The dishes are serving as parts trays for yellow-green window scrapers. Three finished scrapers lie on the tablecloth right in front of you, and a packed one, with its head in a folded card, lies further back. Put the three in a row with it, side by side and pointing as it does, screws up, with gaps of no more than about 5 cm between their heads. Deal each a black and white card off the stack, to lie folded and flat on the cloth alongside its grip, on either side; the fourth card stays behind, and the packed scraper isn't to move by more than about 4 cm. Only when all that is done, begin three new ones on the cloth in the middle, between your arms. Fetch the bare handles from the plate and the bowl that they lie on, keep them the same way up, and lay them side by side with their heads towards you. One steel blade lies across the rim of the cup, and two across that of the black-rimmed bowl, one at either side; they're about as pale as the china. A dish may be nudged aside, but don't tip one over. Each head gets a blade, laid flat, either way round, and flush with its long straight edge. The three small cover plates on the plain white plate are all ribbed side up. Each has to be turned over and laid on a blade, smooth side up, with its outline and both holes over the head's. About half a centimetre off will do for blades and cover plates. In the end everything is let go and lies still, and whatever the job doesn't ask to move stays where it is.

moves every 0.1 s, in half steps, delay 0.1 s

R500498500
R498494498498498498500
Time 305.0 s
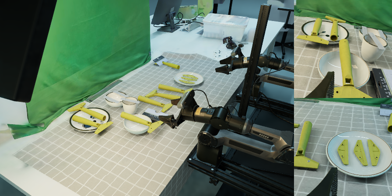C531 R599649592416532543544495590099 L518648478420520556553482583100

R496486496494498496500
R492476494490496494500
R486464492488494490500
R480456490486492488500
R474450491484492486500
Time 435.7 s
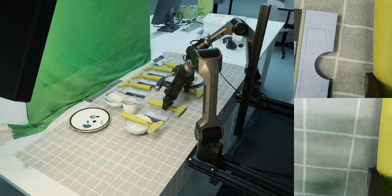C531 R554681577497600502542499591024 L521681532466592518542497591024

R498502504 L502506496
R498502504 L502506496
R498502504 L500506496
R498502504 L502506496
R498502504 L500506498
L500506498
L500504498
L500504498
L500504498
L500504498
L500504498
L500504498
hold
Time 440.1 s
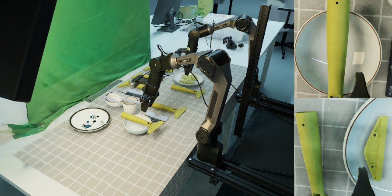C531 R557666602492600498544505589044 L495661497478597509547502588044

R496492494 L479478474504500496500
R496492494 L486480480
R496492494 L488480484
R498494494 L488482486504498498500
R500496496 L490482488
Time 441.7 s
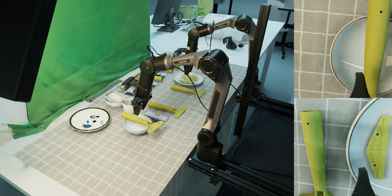C531 R557665601492600496544507590044 L490658489480597510546500589044

L502492504
L500494502
L500494502
L500494502
L500494502
L500494504
L500494502
L500496502
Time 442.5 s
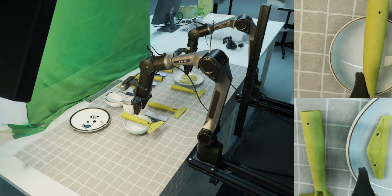C531 R557665601492600496544507590044 L490657490481597511546499589044

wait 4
L502516502500502498508
L502536502500504496508
L502552502500506496505
L500558502
L500552502
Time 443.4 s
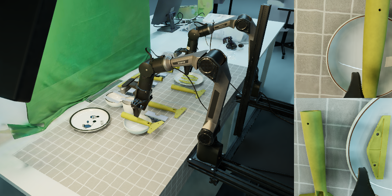C531 R557665601492600496544507590044 L490664490483598511548498587052

L498544502500502498500
L498536500
L500532500
L500530500
L500528500
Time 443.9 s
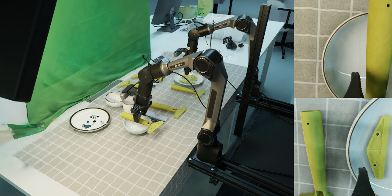C531 R557665601492600496544507590044 L490669490484598511549498587052

L500528500
L502528498
L502522498
L502516500
L500512500
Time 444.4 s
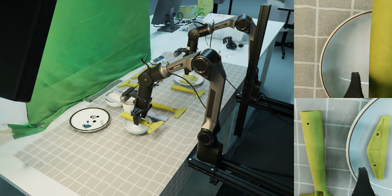C531 R557665601492600496544507590044 L490671490484598511549498587052

L502512500
L502510498
L502510498
L502510498
L502510498
L502510498
L502510498
L502510500
L502508500
L500506500
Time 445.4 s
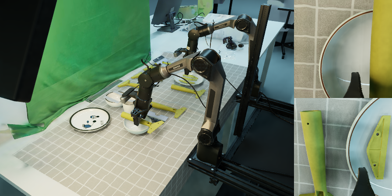C531 R557665601492600496544507590044 L490672490484598511549498587052

L500504500
L500504500
hold
hold
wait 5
L500500500500500500463
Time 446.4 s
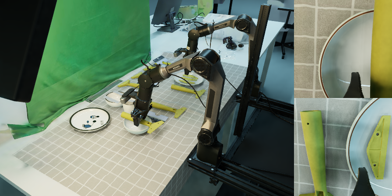C531 R557665601492600496544507590044 L490673490484598511549498587052

L500500500500500500463
L500500500500500500477
L502500500500500500492
L502500500500500500492
L500500500500500500492
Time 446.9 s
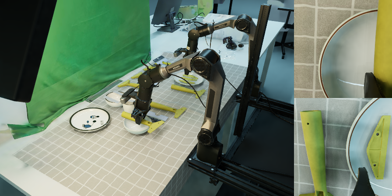C531 R557665601492600496544507590044 L490673490484598511549498587025

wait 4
L502480500
L502462500502500502490
L516436520506496508490
L529412543512494516490
L541422561514496514490
L544442567510502510490
L546458567508506506490
